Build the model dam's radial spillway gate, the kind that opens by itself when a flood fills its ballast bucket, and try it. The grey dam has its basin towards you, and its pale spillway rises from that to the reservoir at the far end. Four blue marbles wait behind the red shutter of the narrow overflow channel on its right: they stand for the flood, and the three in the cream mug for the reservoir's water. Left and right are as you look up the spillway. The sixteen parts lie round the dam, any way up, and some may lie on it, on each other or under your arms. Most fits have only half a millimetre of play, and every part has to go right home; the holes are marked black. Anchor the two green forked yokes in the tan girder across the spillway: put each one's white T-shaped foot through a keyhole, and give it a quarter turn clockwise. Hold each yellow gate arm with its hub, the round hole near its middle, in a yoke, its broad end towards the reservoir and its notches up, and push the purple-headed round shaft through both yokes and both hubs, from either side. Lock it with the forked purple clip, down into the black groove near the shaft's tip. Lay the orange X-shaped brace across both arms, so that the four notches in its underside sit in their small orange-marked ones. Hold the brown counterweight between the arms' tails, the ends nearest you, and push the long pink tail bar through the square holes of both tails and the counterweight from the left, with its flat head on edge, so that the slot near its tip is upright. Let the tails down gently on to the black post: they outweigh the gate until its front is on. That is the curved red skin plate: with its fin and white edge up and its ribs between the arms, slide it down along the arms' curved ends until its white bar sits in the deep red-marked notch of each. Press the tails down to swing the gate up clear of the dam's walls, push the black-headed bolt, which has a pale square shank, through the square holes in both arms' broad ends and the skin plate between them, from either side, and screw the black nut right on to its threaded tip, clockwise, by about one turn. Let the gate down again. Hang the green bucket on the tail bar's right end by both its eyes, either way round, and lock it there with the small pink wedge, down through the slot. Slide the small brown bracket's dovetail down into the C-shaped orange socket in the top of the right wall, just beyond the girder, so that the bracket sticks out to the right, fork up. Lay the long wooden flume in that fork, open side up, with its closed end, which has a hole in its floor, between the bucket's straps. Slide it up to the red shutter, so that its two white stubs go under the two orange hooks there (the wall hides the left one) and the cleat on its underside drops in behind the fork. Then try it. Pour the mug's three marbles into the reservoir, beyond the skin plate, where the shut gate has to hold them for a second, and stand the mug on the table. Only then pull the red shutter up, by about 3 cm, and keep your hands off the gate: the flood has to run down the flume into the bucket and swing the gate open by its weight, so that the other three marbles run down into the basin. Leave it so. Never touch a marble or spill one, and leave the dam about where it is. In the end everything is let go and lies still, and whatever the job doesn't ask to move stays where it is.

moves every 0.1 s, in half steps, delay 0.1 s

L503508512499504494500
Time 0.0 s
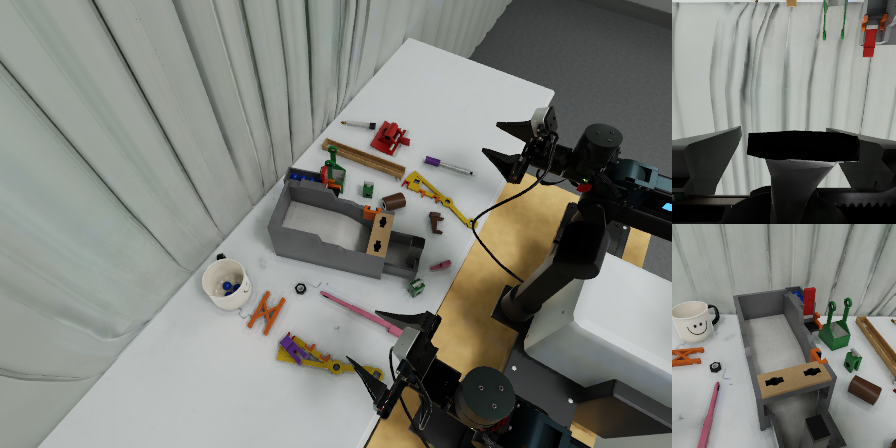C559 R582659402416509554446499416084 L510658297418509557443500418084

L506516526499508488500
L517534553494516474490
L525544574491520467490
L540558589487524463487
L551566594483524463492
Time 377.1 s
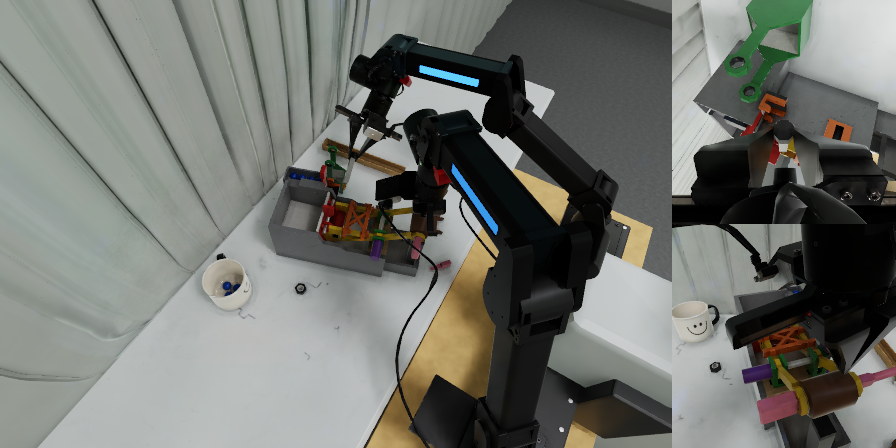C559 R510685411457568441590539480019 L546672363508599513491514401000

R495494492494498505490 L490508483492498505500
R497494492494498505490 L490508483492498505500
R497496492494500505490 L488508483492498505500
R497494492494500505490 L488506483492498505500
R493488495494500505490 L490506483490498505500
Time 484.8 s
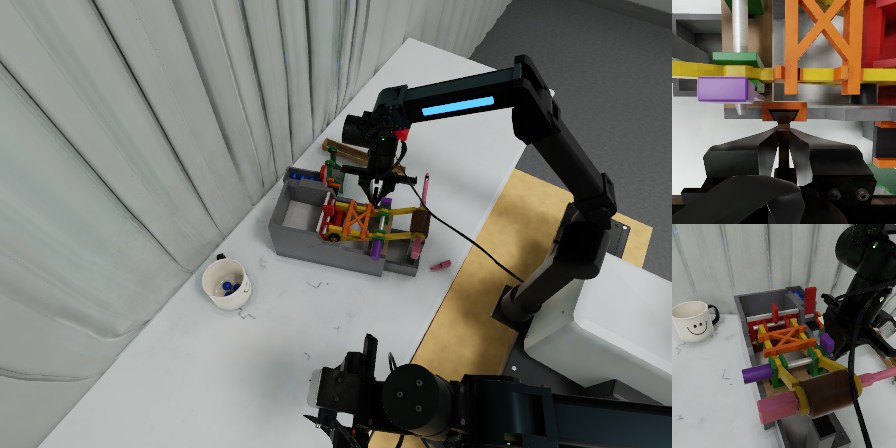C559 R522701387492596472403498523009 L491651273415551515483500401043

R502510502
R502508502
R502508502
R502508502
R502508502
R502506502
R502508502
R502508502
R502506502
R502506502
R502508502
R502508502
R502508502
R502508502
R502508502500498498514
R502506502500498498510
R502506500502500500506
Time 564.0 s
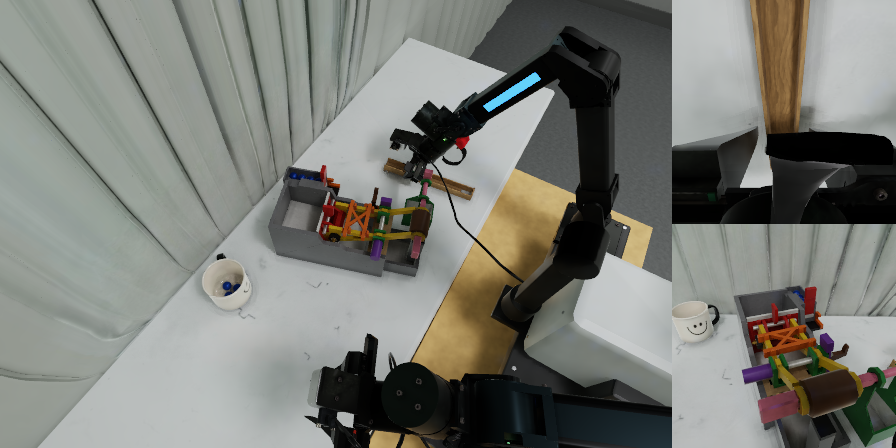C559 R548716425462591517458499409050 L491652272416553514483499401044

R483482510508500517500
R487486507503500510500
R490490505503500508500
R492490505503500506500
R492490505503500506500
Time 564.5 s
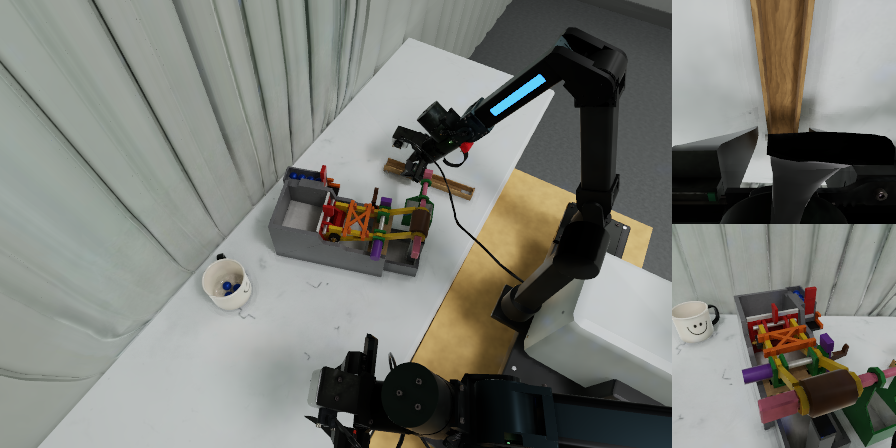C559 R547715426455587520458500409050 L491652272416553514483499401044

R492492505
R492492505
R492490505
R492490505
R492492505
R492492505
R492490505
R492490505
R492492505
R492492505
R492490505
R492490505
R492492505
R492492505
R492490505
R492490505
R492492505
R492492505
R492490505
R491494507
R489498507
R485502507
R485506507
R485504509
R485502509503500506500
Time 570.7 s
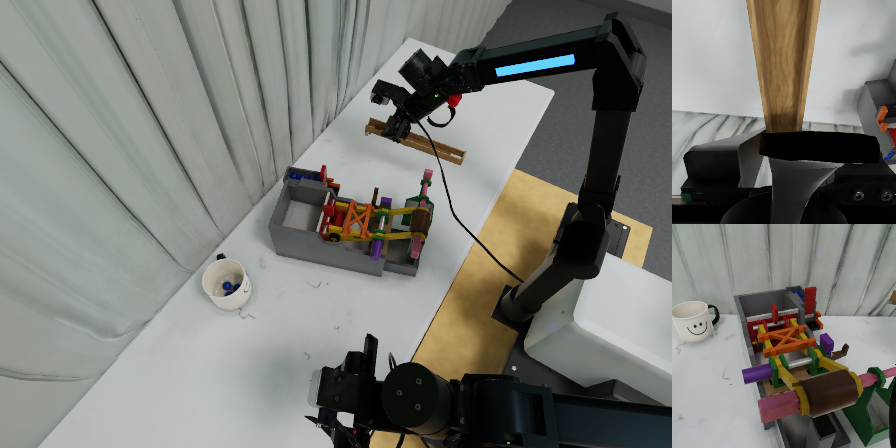C559 R530682428451584521459499409030 L491652272416553514483499401044

R414422460497504494490
R415442448497504494490
R422458439497506494490
R436508440500506496490
R449548442500506496490
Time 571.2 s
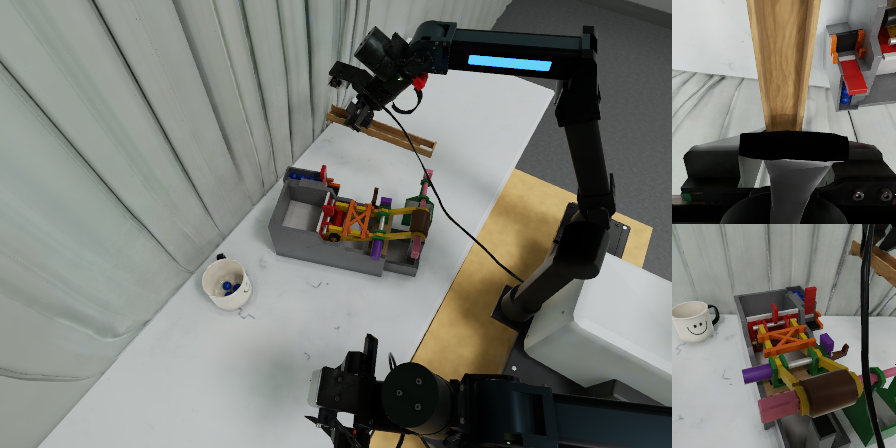C559 R507661417450584521459499409030 L491652272416553514483499401044

R464574459502506498490
R473576472
R483550493502504504490
R490528503
R494510505
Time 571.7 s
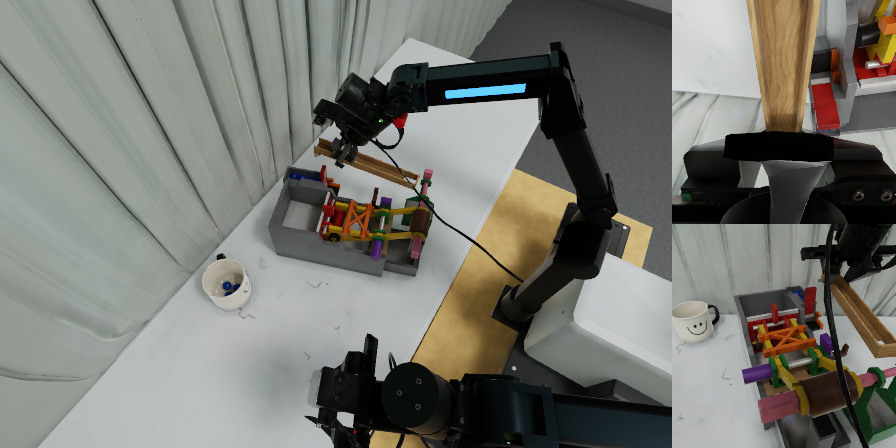C559 R499676407452585521458499409030 L491652272416553514483499401044

R496502504
hold
hold
hold
hold
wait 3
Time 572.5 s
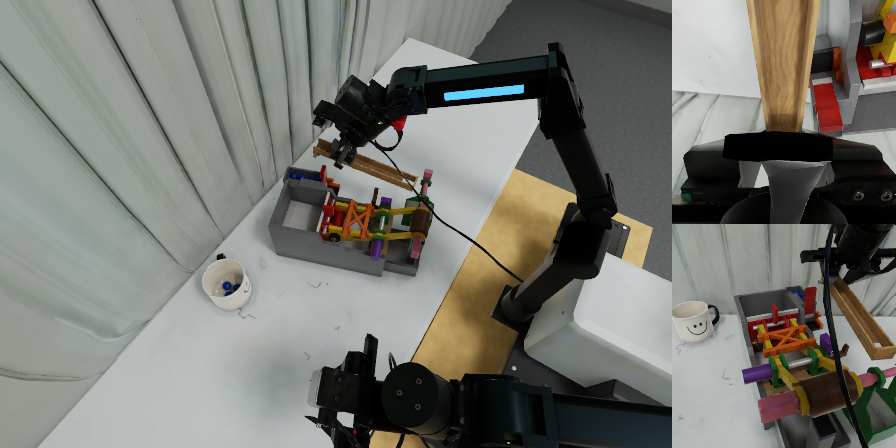C559 R499677407451584522457499409030 L491652272416553514483499401044

hold
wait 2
R500512498
R502524498
R506542495498502498490
R506552495
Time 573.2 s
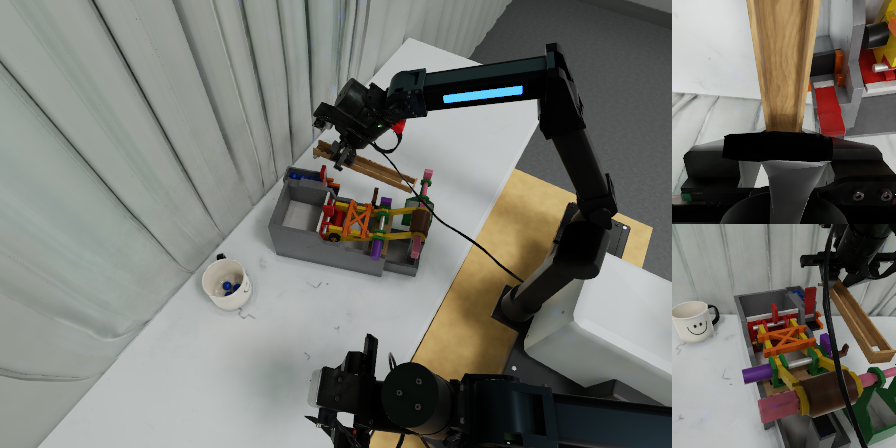C559 R499679407451584523457499410030 L491652272416553514483499401044

R517538490
R531524483
R536504477
R534490473500496504490
R531492467500492502490
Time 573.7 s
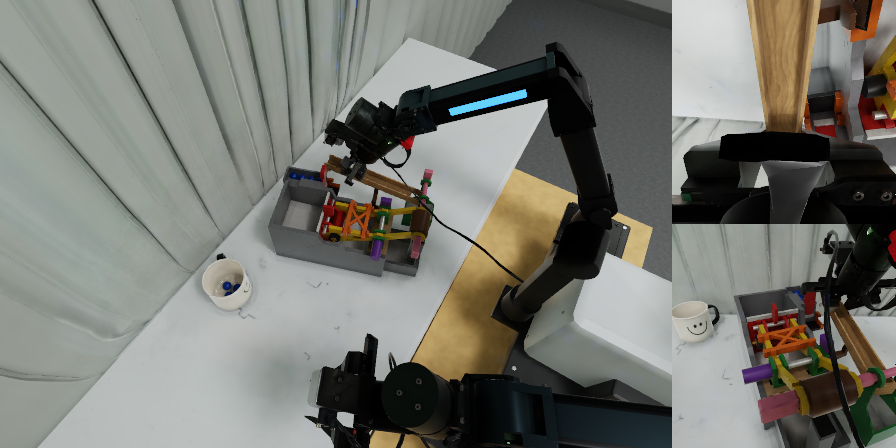C559 R506688404453585522456499410030 L491652272416553514483499401044

R525496468498488502490
R516496472498488502490
R508496475500486500490
R502498474500484500490
R502500474500484500490
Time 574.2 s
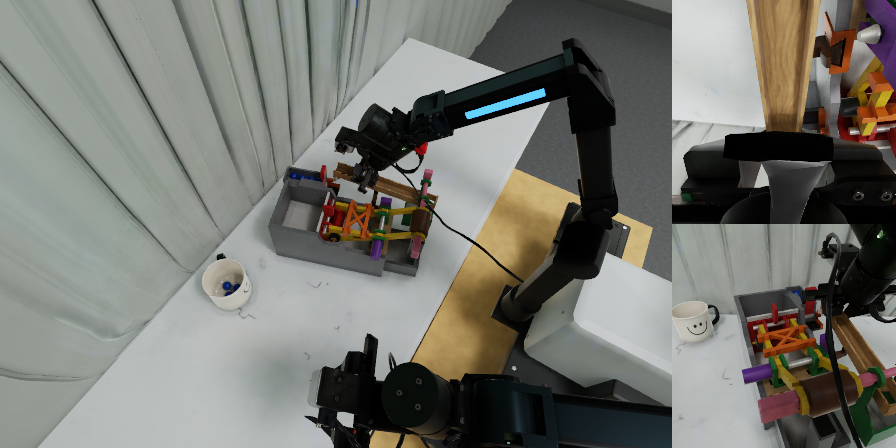C559 R510688398451585519463499407030 L491652272416553514483499401044

R502500478500484500490
R501496484500488500490
R499496484500490500490
R498498482498488500490
R498498480498486500490
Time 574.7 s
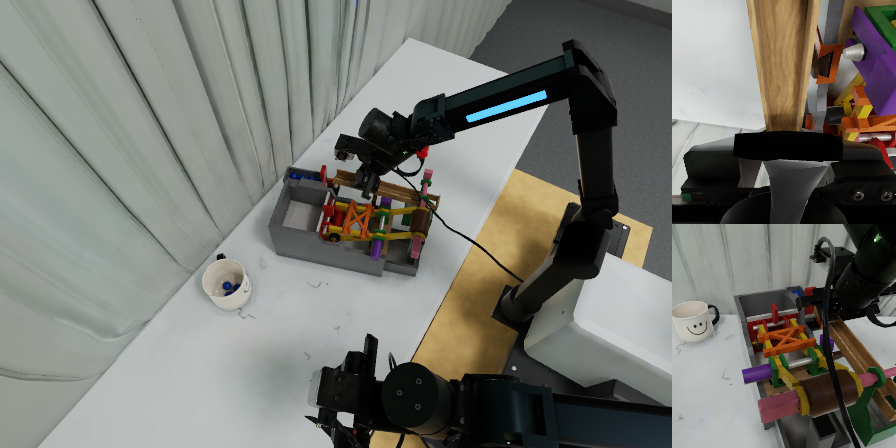C559 R510689395451586515470499405030 L491652272416553514483499401044

R499498486498488500490
R501498490500492500490
R501498492
R501498494
R502498496
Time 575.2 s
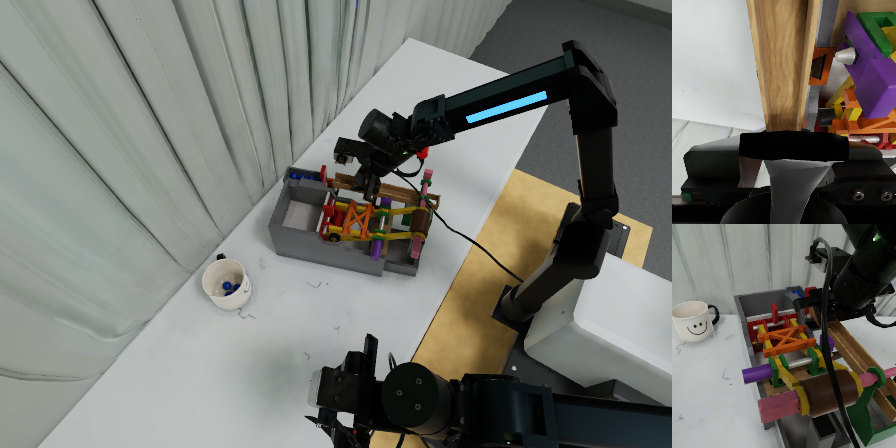C559 R510689393450586512475499403030 L491652272416553514483499401044

R502498496
R502498496
R502498496
hold
hold
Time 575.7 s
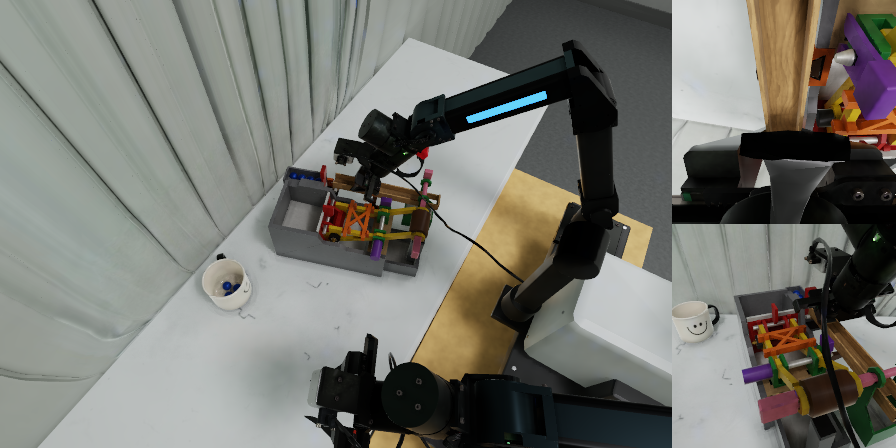C559 R510689393450586512476499403030 L491652272416553514483499401044

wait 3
R500506500
R500512500
R498512498498500498490
R496514498
R498518500
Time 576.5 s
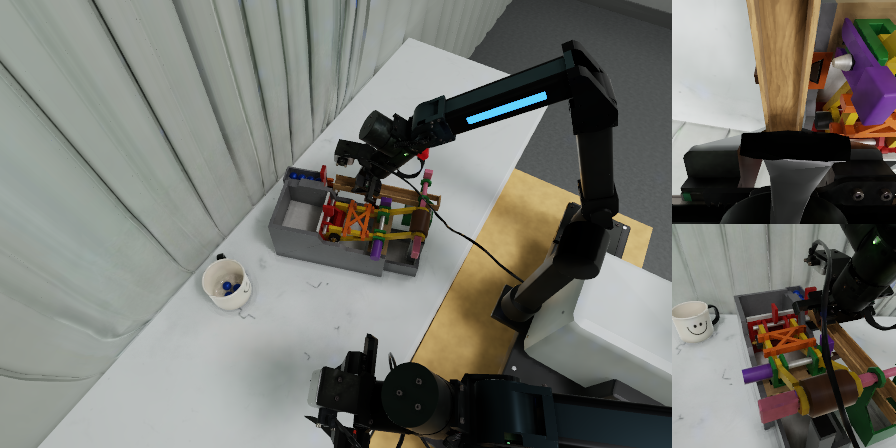C559 R510689392450586511476498403030 L491652272416553514483499401044

R498520500
R498518500
R498518498
R498520498
R498518500
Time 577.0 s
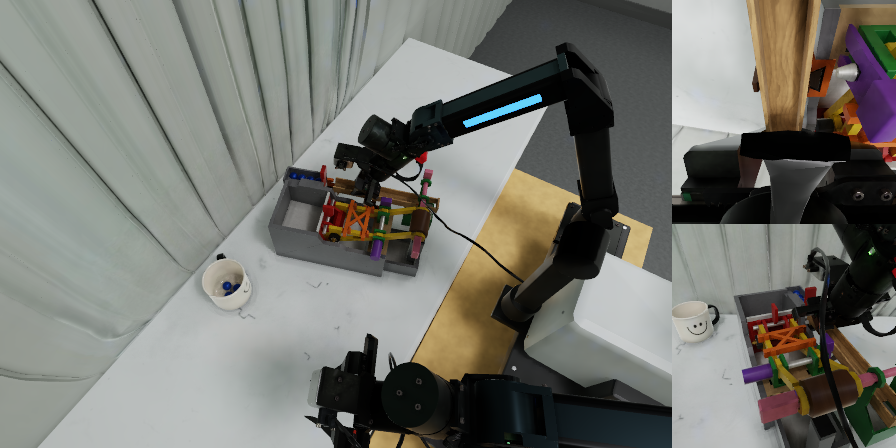C559 R510692392450586511476498403030 L491652272416553514483499401044

R500516500
R500512498
R500510498
R500510498
R500510498
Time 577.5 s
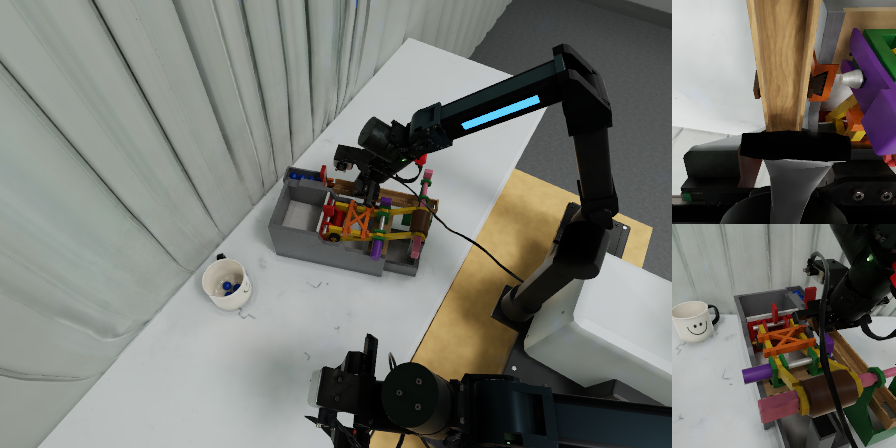C559 R510693392450586511476499403030 L491652272416553514483499401044

R500508498
R500508498
R500510498
R500510498
R500508498
R500508498
R500508498
R500508498
R500508498
R500506498
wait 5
R496500498
R494498499
R490498499
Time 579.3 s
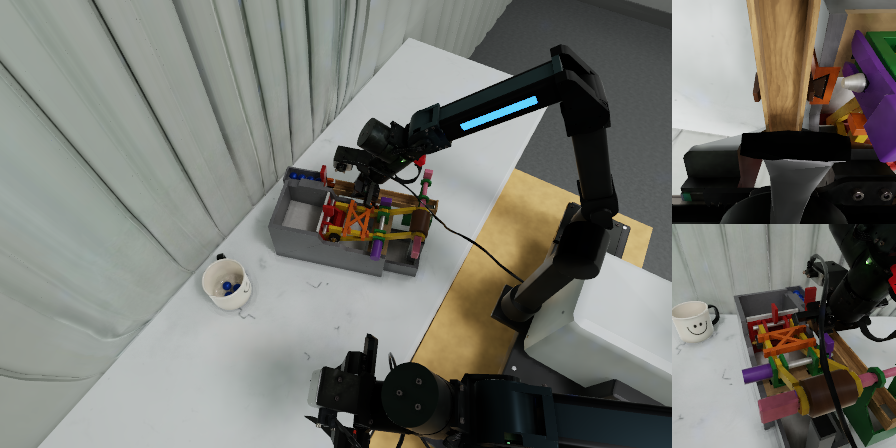C559 R510694392450586511476499403030 L491652272416553514483499401044

R488498501500498500490
R486498501
R484498501
R484498501
R484500501
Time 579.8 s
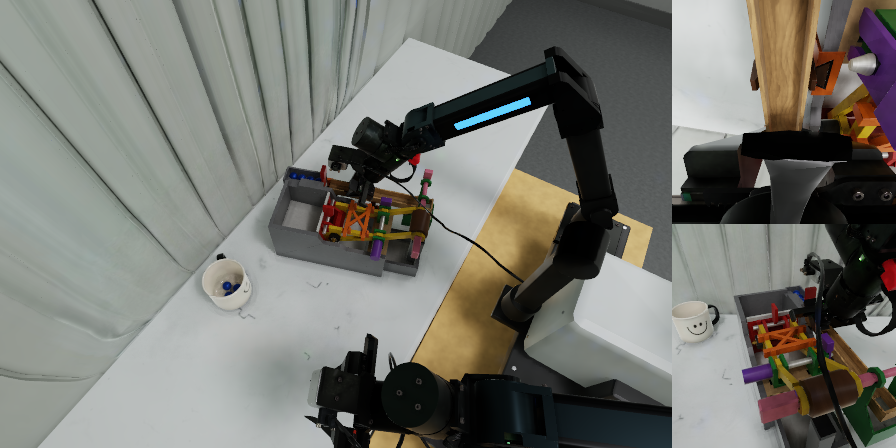C559 R507694393450586511477499403030 L491652272416553514483499401044

R488500501
R488498501
R494498499
hold
R496498500
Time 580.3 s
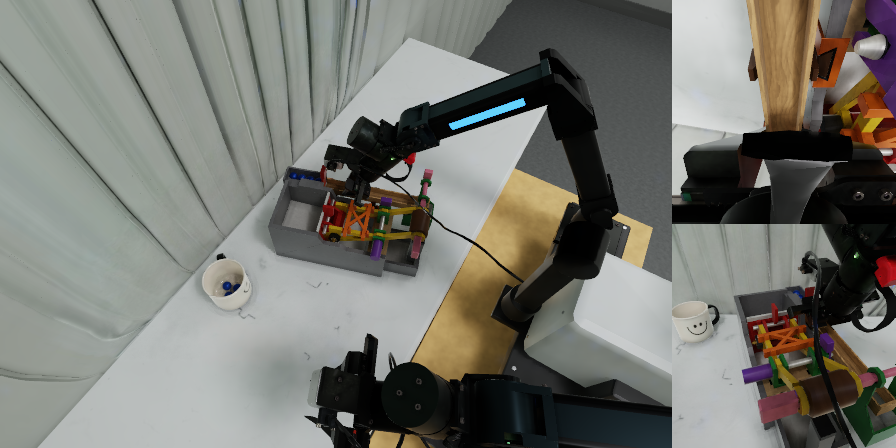C559 R505694394451586511477499403030 L491652272416553514483499401044

R496500500
R496500498
R496498498
R496498498
R496500498
R496500498
R496498498
R496498498
R496500498
R496500498
R496498498
R496498498
R496500498
hold
R496498500
R496498500
R496500498
R496498498
R496498498
R496498498
R496500498
R496500498
R496496498
R496494500
R494494501
R494494501
R492496499
R492496501
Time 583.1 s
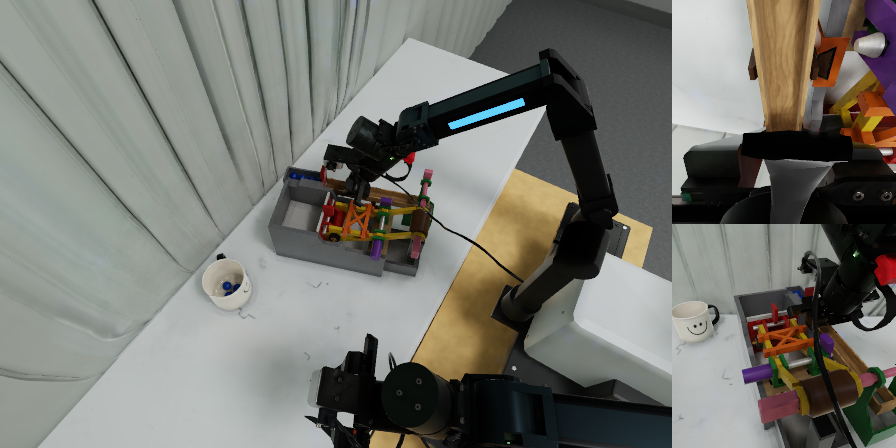C559 R505694394452587511477499403030 L491652272416552514483499401044

R492498501
R492500501
R490500501
R490498501
R490496501
R492496501
R492496501
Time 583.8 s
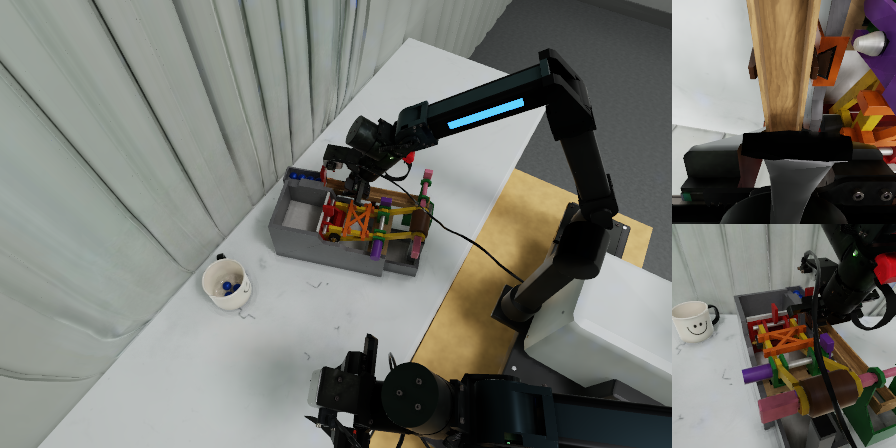C559 R505694394452587511477499403030 L491652272416552514483499401045

R492496501
R492496501
R492496501
R500500500500500500490
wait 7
R500500500500500502490
R500502500500500504490
R498502500501500506490
R498502500501500506490
hold
hold
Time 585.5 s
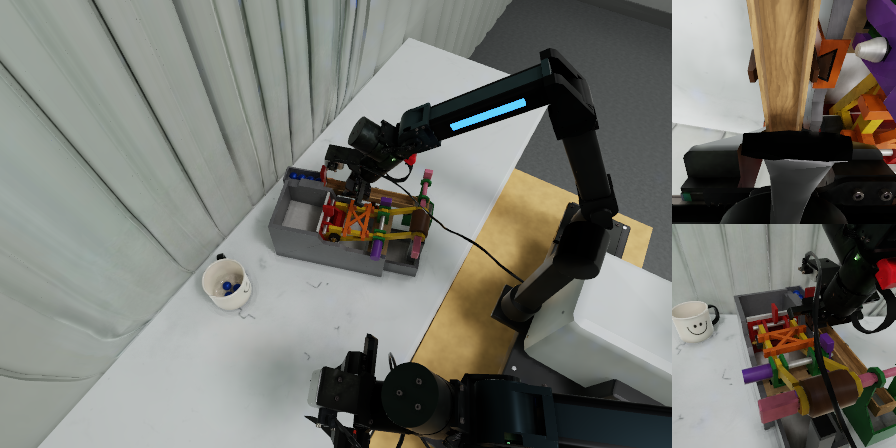C559 R505694394450586511477499403030 L491652272416552514483499401045

hold
hold
R498500500500500502514
R498500500500500502510
R500500500500500502507
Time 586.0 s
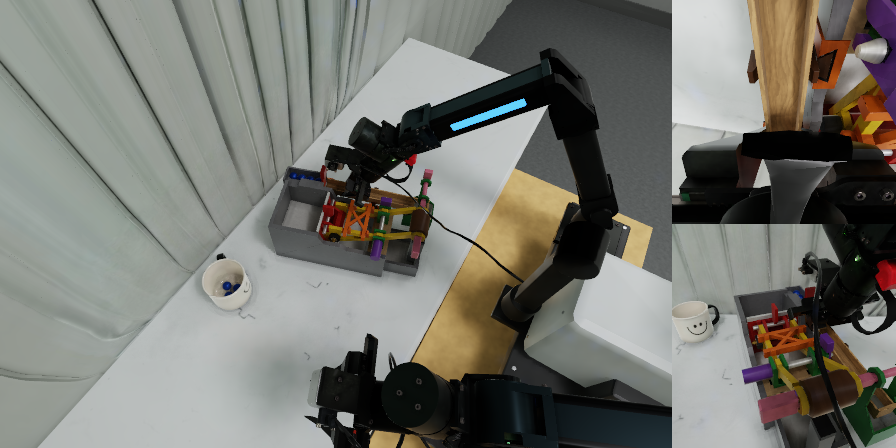C559 R505694394449585511477498403035 L491652272416552514483499401045

hold
R504502500
R506502499
R506502499
R506502497
R508498497
R510494497
R522476494
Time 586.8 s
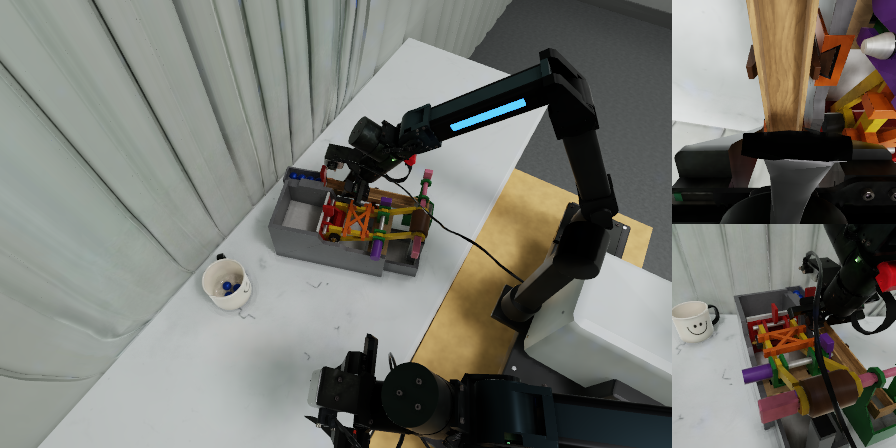C559 R504694394448585511476498403039 L491652272416552514483499401045

R532458493
R530456497
R524466502
R520486502
R514496505
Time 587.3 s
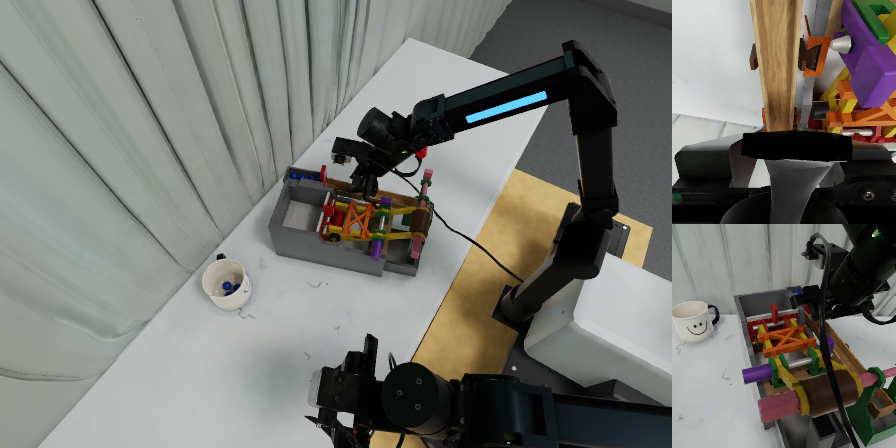C559 R508687392447584510478497403039 L491652272416552514483499401045

R509498505
R507496505
R507496505
R507496505
R507496505
R505496506
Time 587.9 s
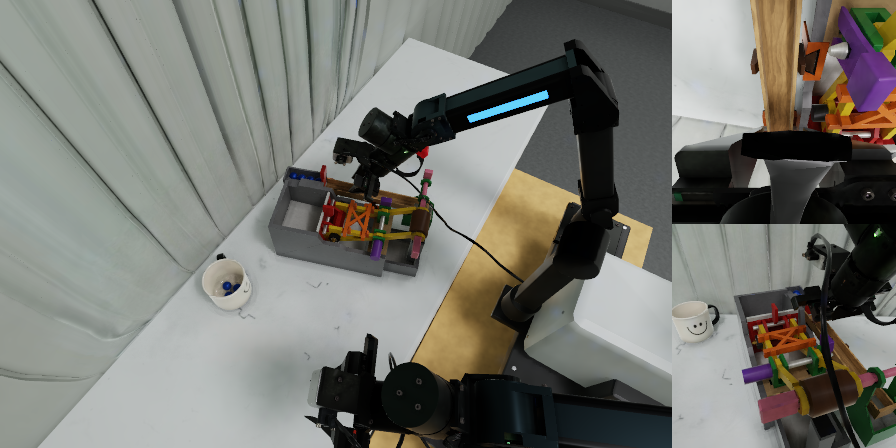C559 R509687392448585509478497403039 L491652272416552514483499401045

R504496504
R502496504
R502498504
R502498504
R502498504
R503498506
R502498504
R502498504
R503498506
R502498504
R502498504
R503498506
R502498504
R502498504
R502498504
R503498506
R503498506
R502498504
R502498504
R507494507 L487494509500504498500
R509488511502504500500 L475488516499506494500
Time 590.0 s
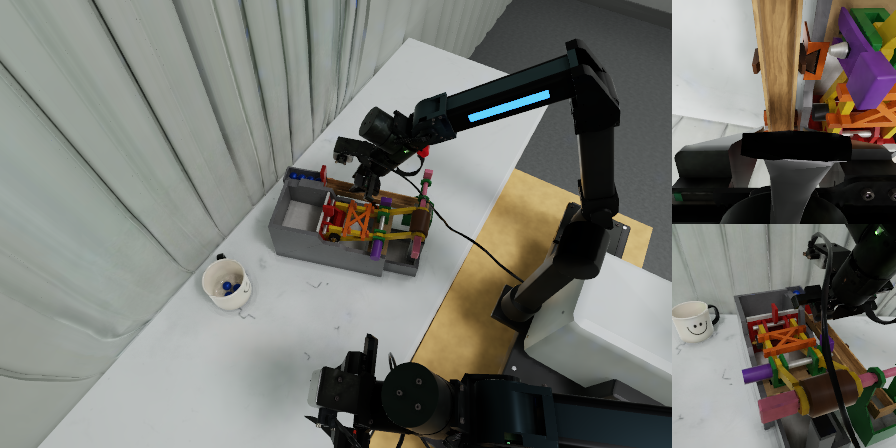C559 R509687392448585510477498403039 L491651273416553514483499401045

R527470532502508504500 L445482537497512488500
R542454546503512508500 L423480555494518482500
R564434564503516512500 L406496573494522480495
R577424569503518514500 L399510580494524478495
R589424568505520516500 L399532584492524477495
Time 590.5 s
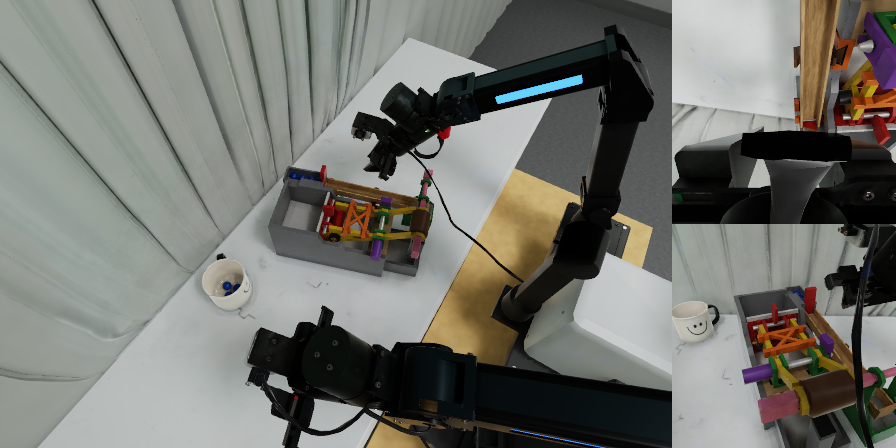C559 R520676402445582517468498405039 L473648284425563521472499404042

R596430562505520516500 L403544583492522479500
R605438553505520516500 L413562582494522478500
R609440548508520517500 L419574582494522478500
R616448540510522517500 L429588583494520478500
R620454533512522519500 L439596582494520480500
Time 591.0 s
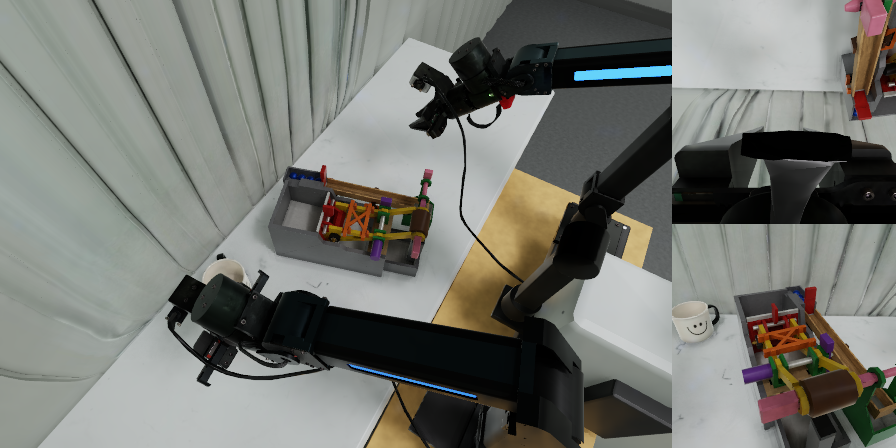C559 R543661415440574531452497412039 L451658302440575529457500410038

R625464525514524519505 L449606579494518480495
R626472517514526519505 L455614574492518481495
R617484509514524517500 L470614567492518483500
R609494504516524517500 L479610558494516482500
R574502499513516511500 L490582541497512486500
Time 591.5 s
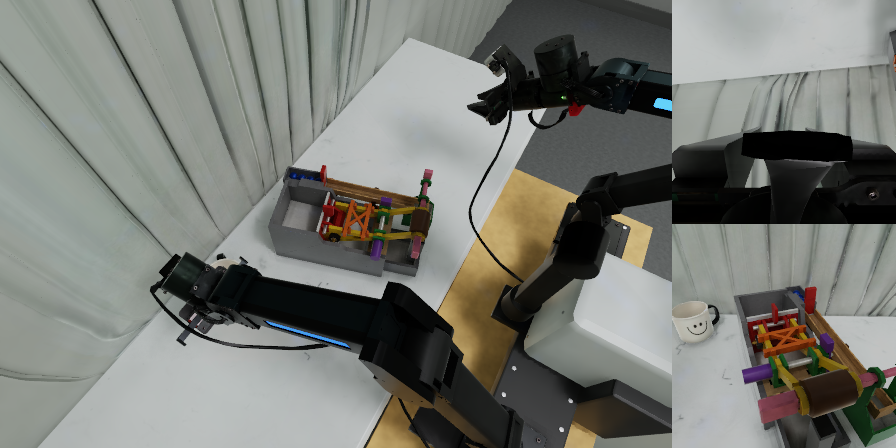C559 R575653421440561552433497425043 L437683321455583532445503416034

R546502498509510507500 L498560526497508490500
R520498500507504505500 L501532512497504494500
R504496500 L502518504
R498494500 L504514500
R498494500 L506514499
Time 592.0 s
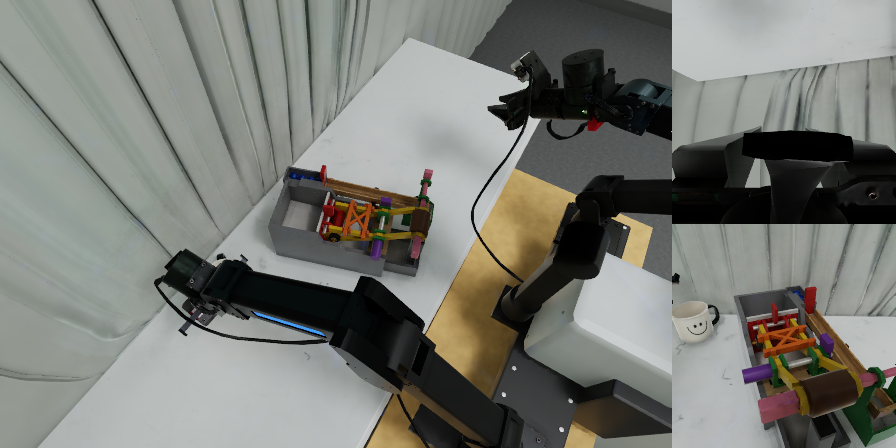C559 R586654421442554561427497432043 L435693327461586533441505419034

R498494500 L506516499
R498494500 L506512499
R498496500 L504512500
R498496500 L504512500
R498494500 L504512500
R496494500 L504510500
R498494500 L504510500
R498494500 L504508500
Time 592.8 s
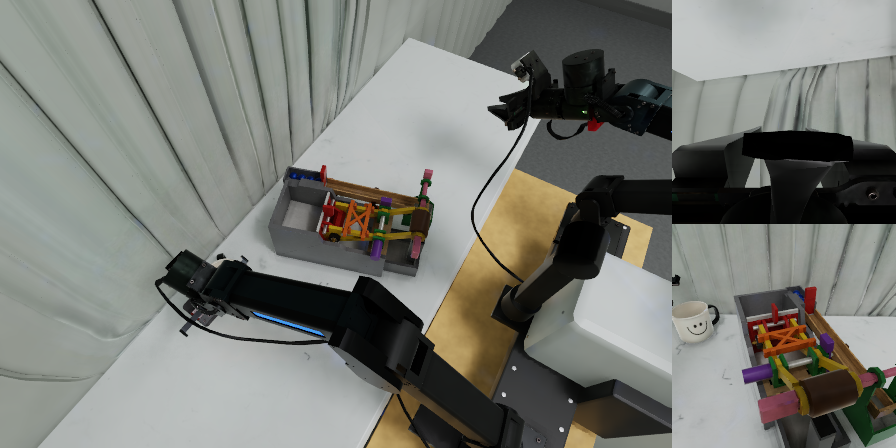C559 R586654421442554561427497432043 L435694327462586533441505419034

R498494500 L502506500
R498494500 L502506500
R498494500 L504506502
R498494500 L504506500
R498494500 L502506500
R498496500 L502506500
R498494500 L502506500
R498494500 L502506500
R498494500 L504506500
R498494500 L502504502
R498496500
R498496500
